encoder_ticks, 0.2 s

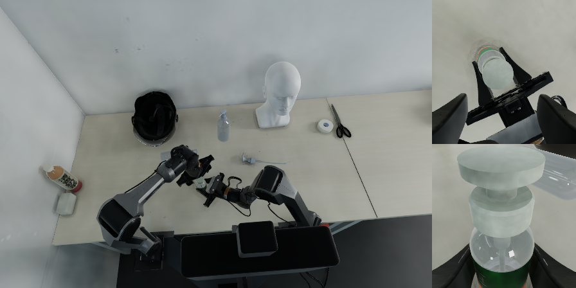R joints 58 124 -38 -2 -62 1, 239 93 40, 47 81 -36, 86 -51 -1, 45. L joints -42 86 -66 0 65 -76, 228 93 179, 14 -12 -98, 53 -83 17, 61. Camera -161 33 1050, 52 -2 -85, -7 -100 -2
2706,3460,1611,2025,1347,2060,45,1575,3022,1294,2052,2787,1188,61

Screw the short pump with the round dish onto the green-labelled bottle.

2709,3464,1611,2021,1344,2057,39,1588,3051,1280,2047,2801,1181,62
